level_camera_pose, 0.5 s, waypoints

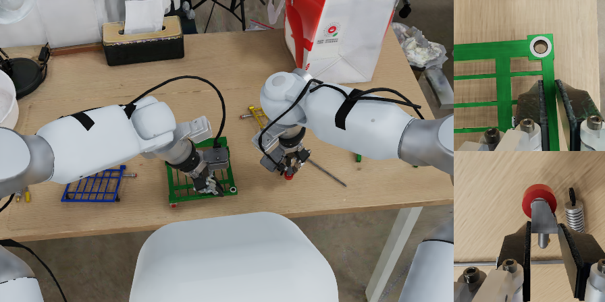R 157 986 733, 14 97 18, -70 -3 71, 17. L -14 995 668, 45 89 7, 16 0 -99, 8. Camera 1037, 0 78 62, 100 0 0
R539747433514597518430497571017 L496749417545589507516500401008

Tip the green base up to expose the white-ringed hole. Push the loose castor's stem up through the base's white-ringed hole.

R533745430510590542412489545000 L496749417545589507516500401000
